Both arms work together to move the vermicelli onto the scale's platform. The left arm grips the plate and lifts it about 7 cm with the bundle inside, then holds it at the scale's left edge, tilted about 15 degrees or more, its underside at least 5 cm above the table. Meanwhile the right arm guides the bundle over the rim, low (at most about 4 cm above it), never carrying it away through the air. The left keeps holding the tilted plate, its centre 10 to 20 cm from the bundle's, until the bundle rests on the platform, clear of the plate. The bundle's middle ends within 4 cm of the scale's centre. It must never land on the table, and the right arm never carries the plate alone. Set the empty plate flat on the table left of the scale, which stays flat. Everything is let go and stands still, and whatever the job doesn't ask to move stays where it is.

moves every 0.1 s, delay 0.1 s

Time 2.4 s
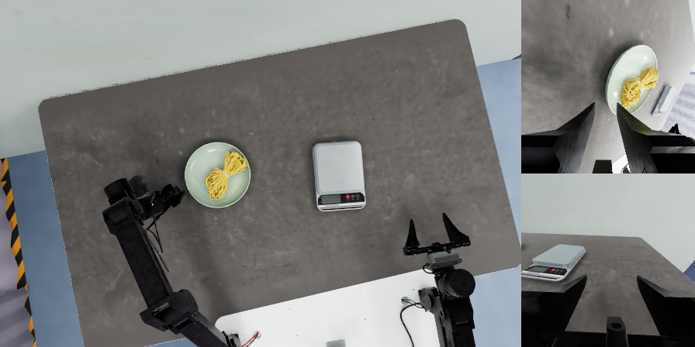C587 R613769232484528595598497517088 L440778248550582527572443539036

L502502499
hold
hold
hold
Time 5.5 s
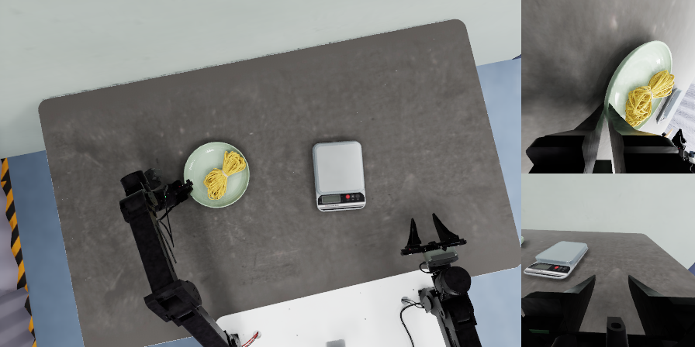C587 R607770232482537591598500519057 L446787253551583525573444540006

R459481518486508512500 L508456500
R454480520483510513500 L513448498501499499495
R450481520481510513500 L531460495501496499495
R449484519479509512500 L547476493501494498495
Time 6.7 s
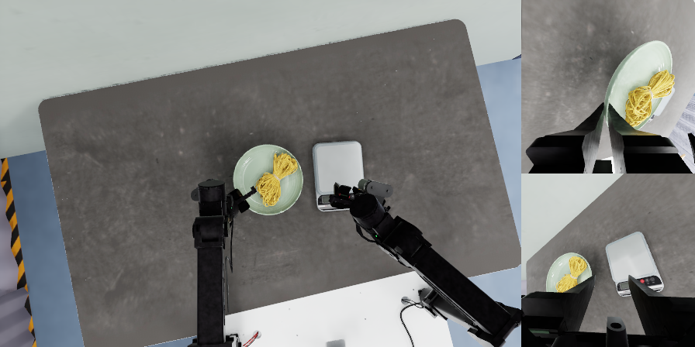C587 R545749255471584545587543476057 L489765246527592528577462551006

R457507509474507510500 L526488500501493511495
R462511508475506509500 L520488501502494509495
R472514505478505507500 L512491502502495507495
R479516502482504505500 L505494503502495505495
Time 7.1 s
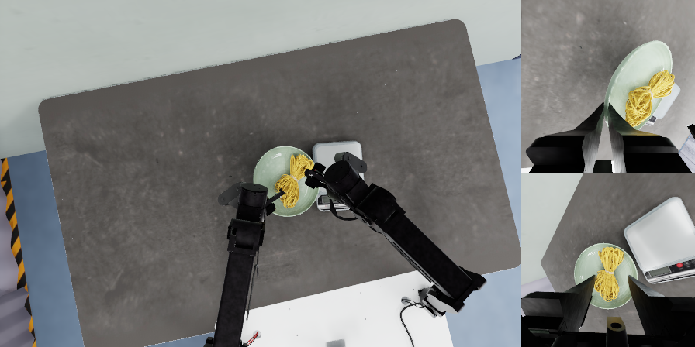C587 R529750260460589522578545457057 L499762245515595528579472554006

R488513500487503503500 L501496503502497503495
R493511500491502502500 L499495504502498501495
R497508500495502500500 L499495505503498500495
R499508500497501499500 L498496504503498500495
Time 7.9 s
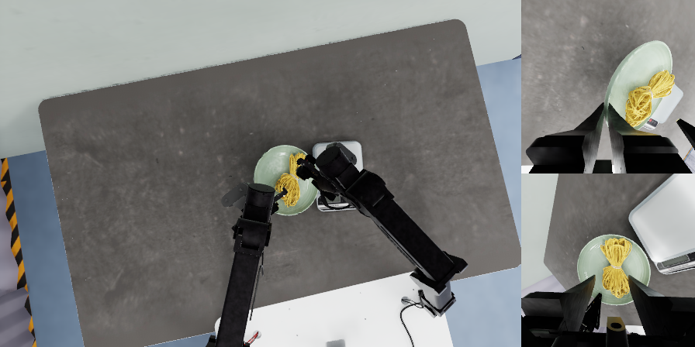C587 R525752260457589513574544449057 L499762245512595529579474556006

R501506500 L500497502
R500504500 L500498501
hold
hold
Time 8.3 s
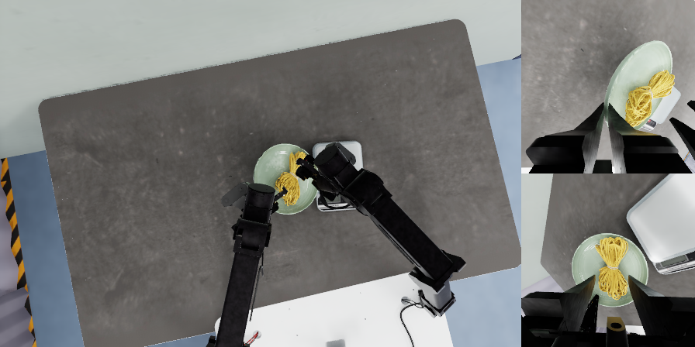C587 R525753260458590512575542449057 L499761246511595530579473556006

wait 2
R499503500
R498506500501500501500
R494515501502500502500
R489519502503500504500
R486519504504500505500
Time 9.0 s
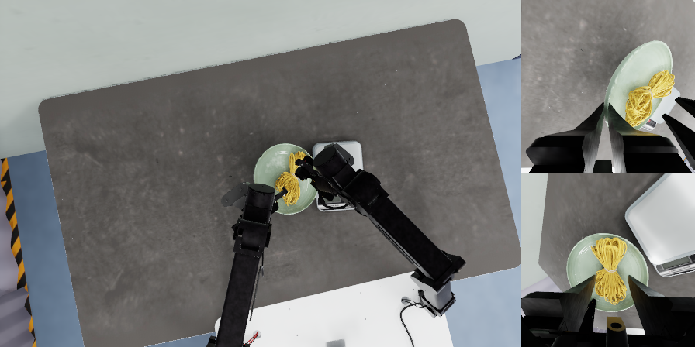C587 R524761260456589513574544449057 L499761246511595530579473556006

R485518505504500505500
R487514505503500504500
R488512504502500502500
R492509503
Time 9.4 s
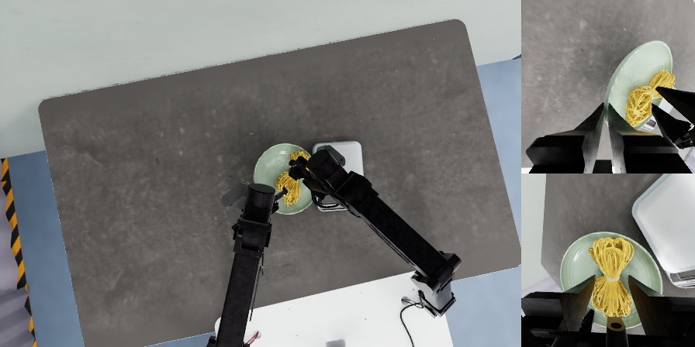C587 R520766261453587515572547450057 L499761246511595530579473556006

R495507502
R497502502
R498500502
R499499501
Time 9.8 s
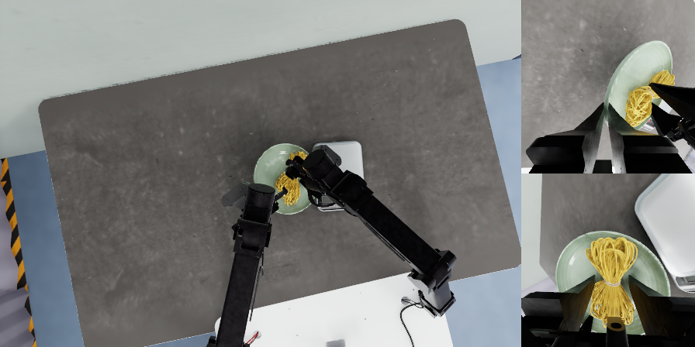C587 R519768261454587515573547450057 L499761246511595530579473556006

hold
hold
hold
hold
hold
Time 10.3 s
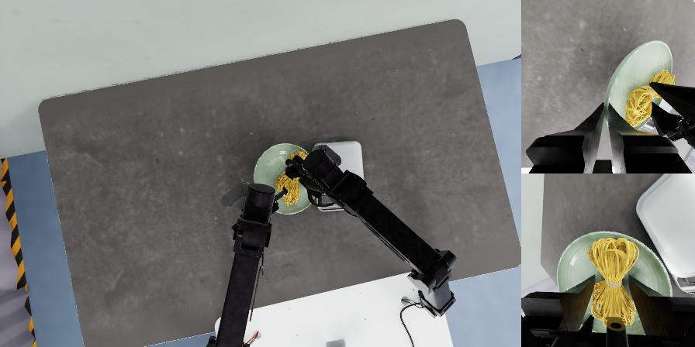C587 R519768262453587515572547450057 L499761246511595530579473556006

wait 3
R500499500500500500460
R500500500500500500460
R500500500500500500460
R500500500500500500467
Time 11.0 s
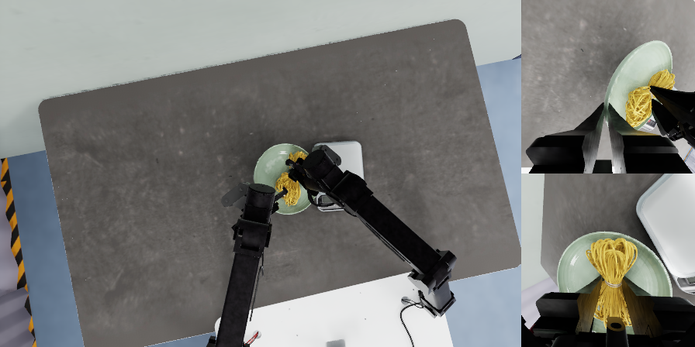C587 R519768262453587516572548450032 L499761246511595530579473556006

R500500500500500500469
R500500500500500500470
R500500500500500500470
R499500500500500500471
R500498500
R500496500
R501491500
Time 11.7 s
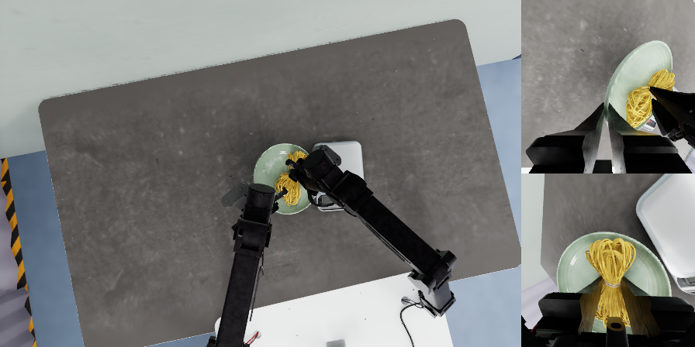C587 R519767262454587516573547450030 L499761246511595530579473556006

R501487500
R507486501501498498490
R513487502501497497490
R523494505502496494490
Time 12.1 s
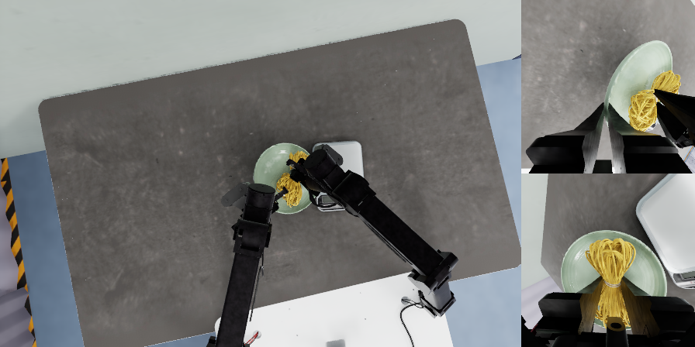C587 R521763261455588515574546452030 L499761246511595531579473556006

R530500506503496492490
R533505506503495491490
R533506506503494491490
R532506506504494491490
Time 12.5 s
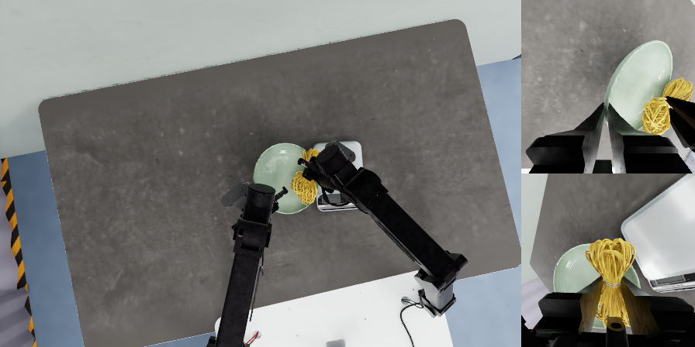C587 R532764263463592515581540457030 L499761246511595531579473556006

R532505506504494491490
R532505506503494491490
R533505506503494491490
R532509505503494491490
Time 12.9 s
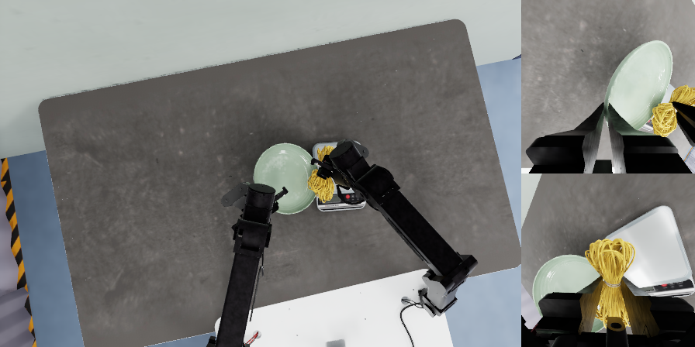C587 R545767265474595516589530465030 L499761246511595530579473556006

R529512505503494491490
R521518505503496494490
R515521505503497496490
R508518504502498498490
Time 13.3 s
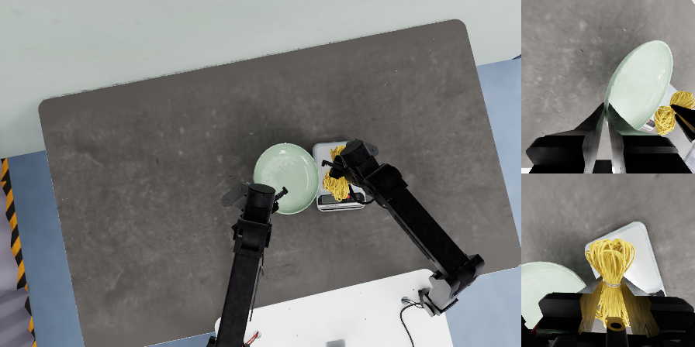C587 R553775266481597517592524470030 L499761246511595530579473556006

R506514505502498499490
R504509504
R503506503
R501502503
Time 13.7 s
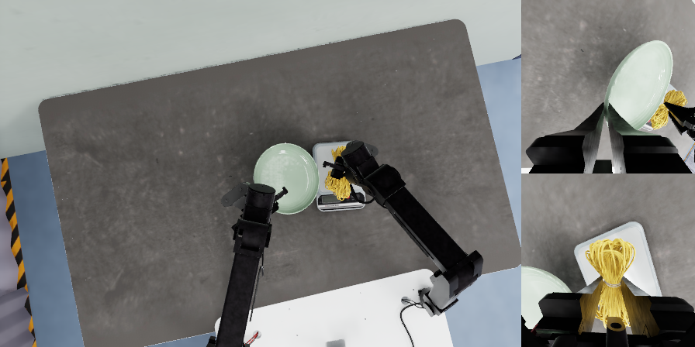C587 R554779266481597517593523472030 L499761246511595530579473556006

R501500503
R501499503
R502500502
R502500502
R501499502
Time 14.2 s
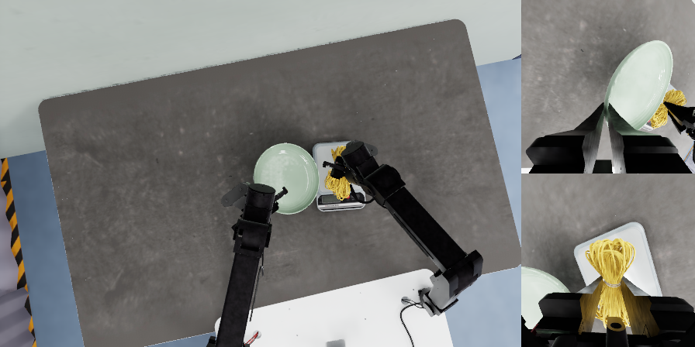C587 R554779266481597518593524472030 L499761246511595530579473556006

hold
hold
hold
R500499501501500499539
R500499501501500499539
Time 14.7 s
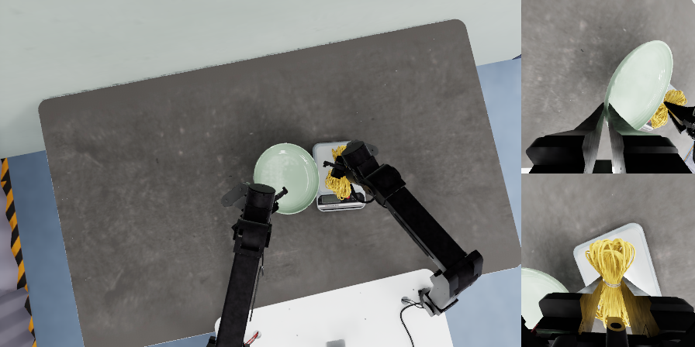C587 R555779267481597518593523472036 L499761246511595530579473556006

R500500500500500500531
R500501499500500500512
hold
hold
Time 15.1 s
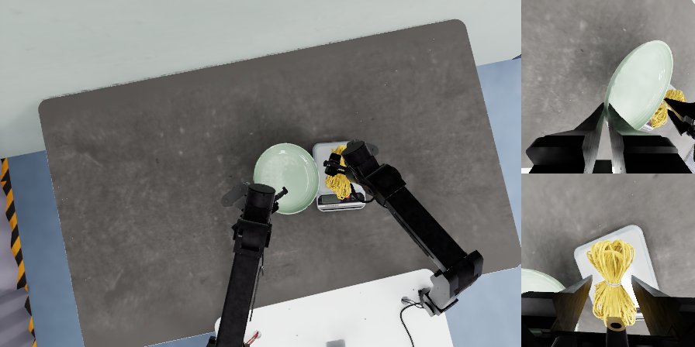C587 R555778267481596519593524472068 L499761246511595530579473556006

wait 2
R500496499
R500491499
R502478498
R503467497
R512461497
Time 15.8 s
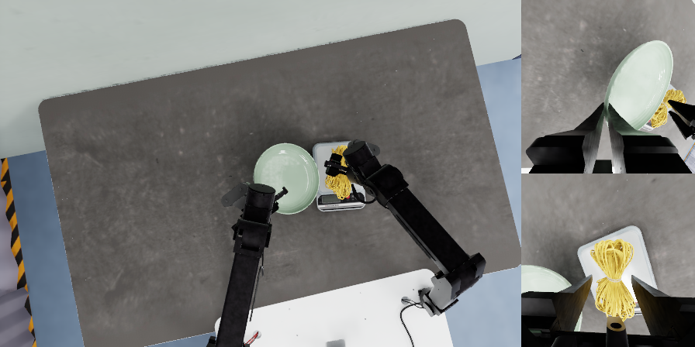C587 R555771267481596519593524472068 L499761246511595530579473556006

R521460496
R528467497
R528474497
R520484497
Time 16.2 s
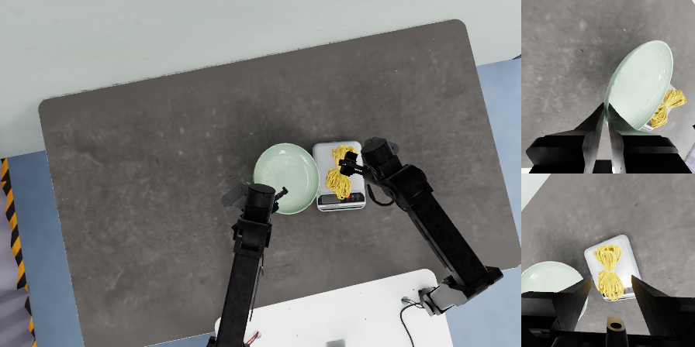C587 R565757266482596520593524472068 L499761246511595530579473556006

R513490497
R505495498
R502497499
hold
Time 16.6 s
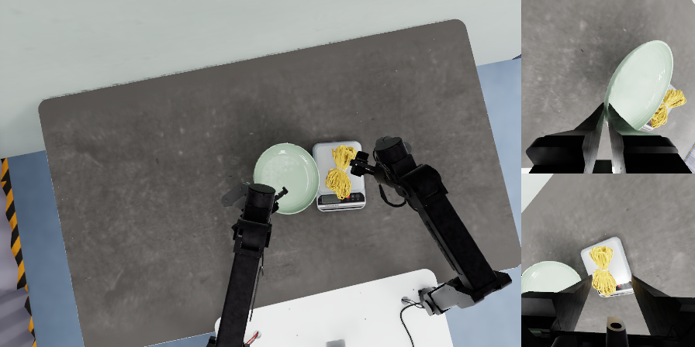C587 R567755266482596519593523472068 L499761246511595530579473556006

hold
hold
L496501499500500498495
L491502499
L486508499501500492495
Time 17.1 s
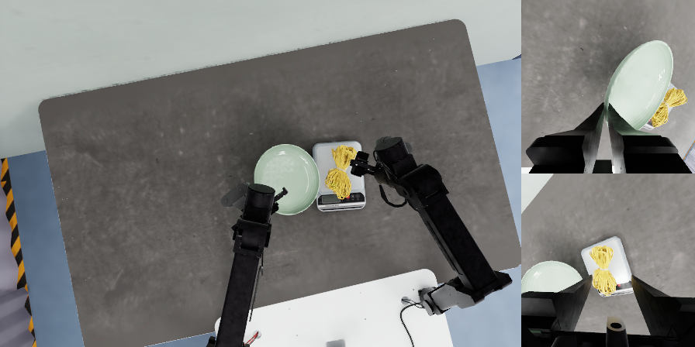C587 R567755266481596519593523472068 L498763245514595529578472556006

L482512499503500487495
L486520500504500485495
L491524502505501485495
L497528504505502486495
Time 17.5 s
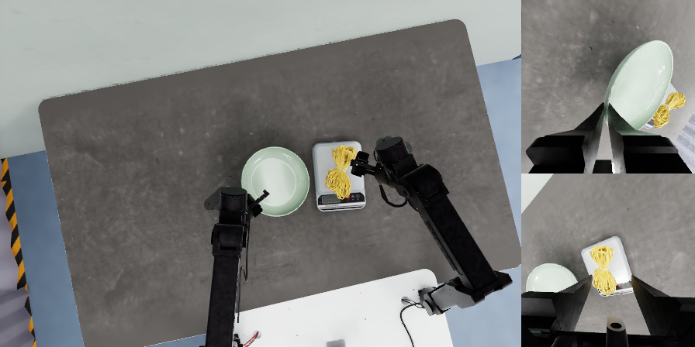C587 R567755266481596519593524472068 L491771243527591530571460558006

L500530504504502486495
L501529505504501490495
L503528504503501492495
L503521505503501496495
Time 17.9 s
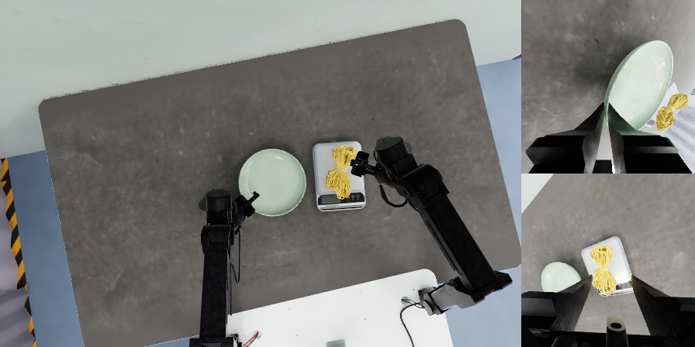C587 R567755266481596519593524472068 L490784243539586532565449557006

L503517504503501497495
L502511503
L503507503
L503502503
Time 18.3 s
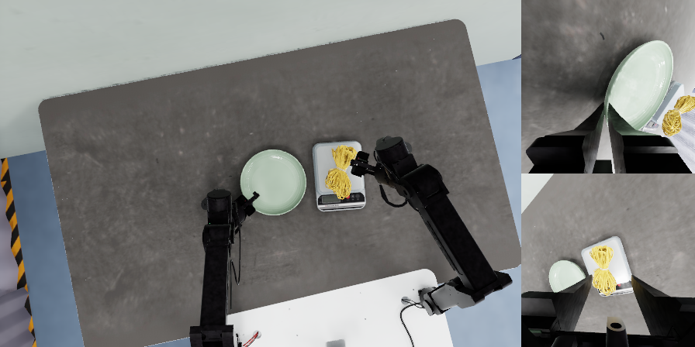C587 R567755266481596519593524472068 L491789244540585534565448555006

L502500501
hold
hold
hold
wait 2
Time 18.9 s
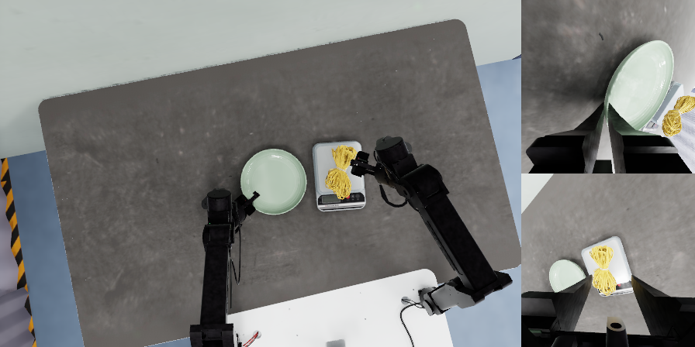C587 R567755266481596519593524472068 L491789244541585534564447555006

hold
hold
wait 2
L500500501500500500530
L500500501500500500530
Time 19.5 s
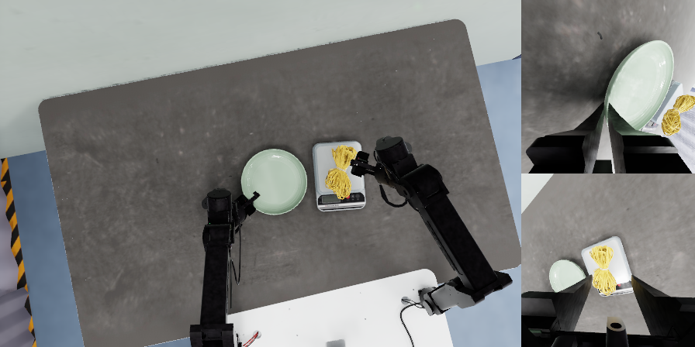C587 R567755266481596519593524472068 L491789244542584534564446554014

L499501500500500501521
L498501500
L498501500
L498501500
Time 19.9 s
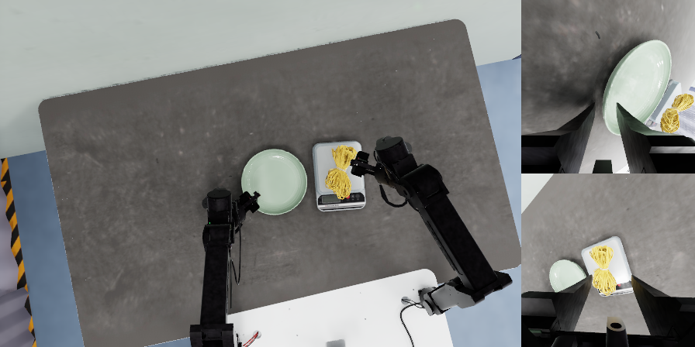C587 R567755266481596519593524472068 L491788244542584534564446554035

hold
L497496497
L495492495
L491477492
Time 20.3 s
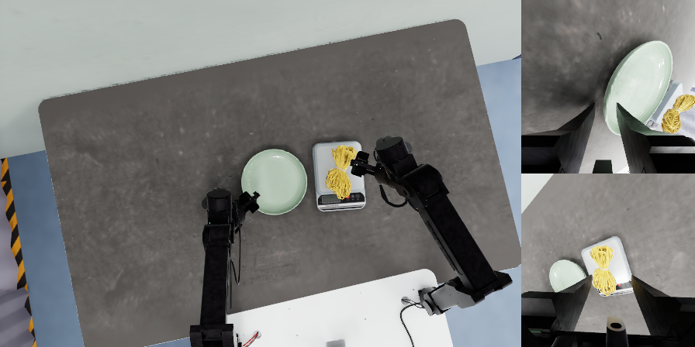C587 R567755266481596519593524472068 L490788243541585534565447555035

L487466489
L489460489
L492460490
L496470492
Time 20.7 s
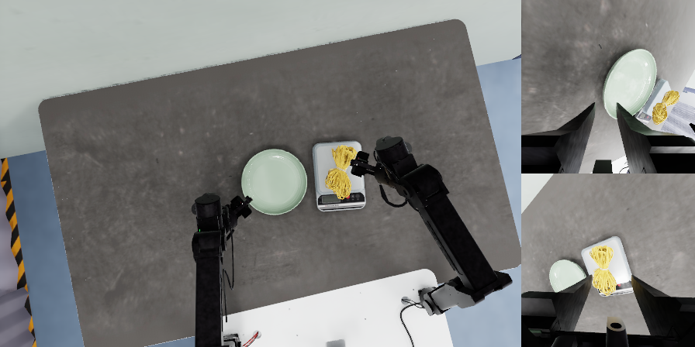C587 R567755266481596519593524472068 L485773241540585535565447555035

L499480493
L501492495
L502496497
L502498499
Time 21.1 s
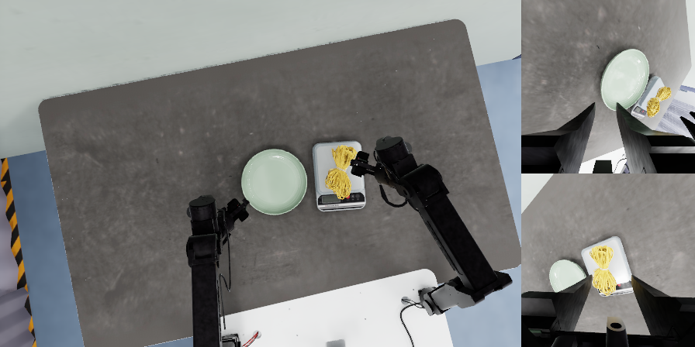C587 R567755266481596519593524472068 L484769239540585534565447555035

L502498499
L502497500
L502497500
L501498500
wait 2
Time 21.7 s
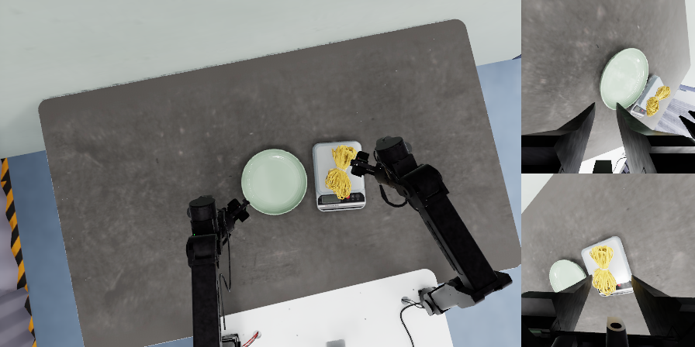C587 R567755266481596519593524472068 L485769239541585534565447555035

hold
hold
hold
hold
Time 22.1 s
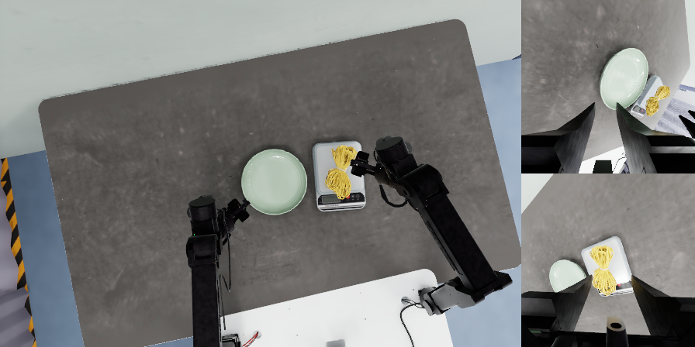C587 R567755266481596519593524472068 L485769239541585534565447555035

hold
hold
hold
hold
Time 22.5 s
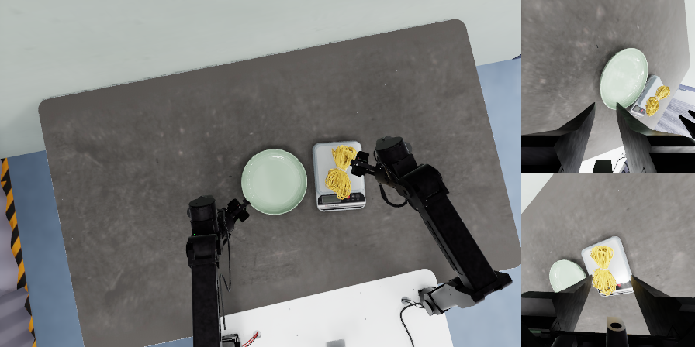C587 R567755266481596519593524472068 L485768239541585534565447555035

hold
hold
hold
hold
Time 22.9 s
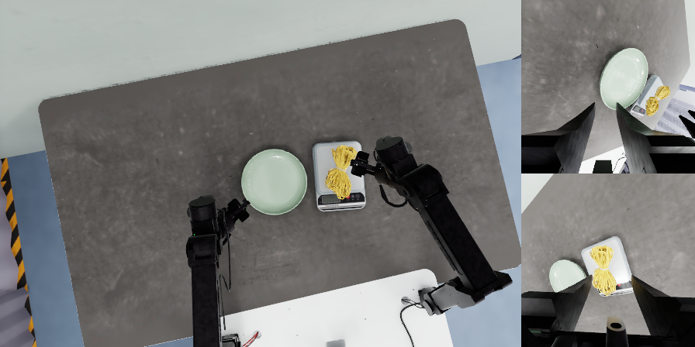C587 R567755266481596519593524472068 L485768239541585534565447555035

done
